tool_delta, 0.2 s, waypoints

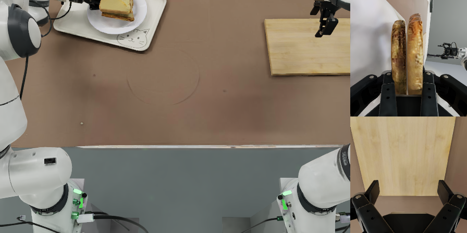R 454 924 727, -5 100 0, 1 0 -100, 87. L -222 984 896, 95 30 1, 30 -95 1, 36. Camera 1063, -1 92 40, 100 1 0

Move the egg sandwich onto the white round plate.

R500500500500500500501 L498491505509499500499
